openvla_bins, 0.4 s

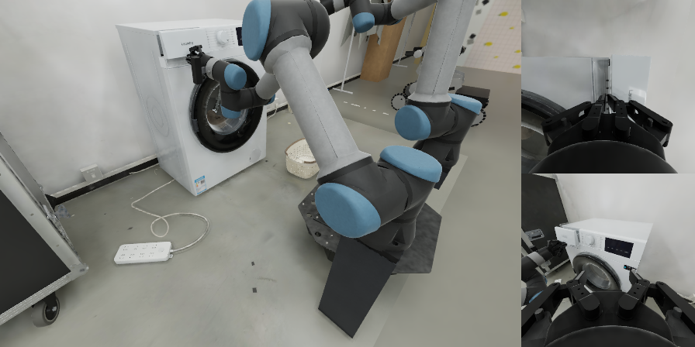R 166 -685 1050, -89 20 42, 25 -57 78, 85. L -287 -467 957, -72 -48 51, 6 -77 -64, 8. Camera 948, 0 -80 -60

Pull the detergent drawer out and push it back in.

128 128 128 128 128 128 255 114 120 139 128 128 128 24
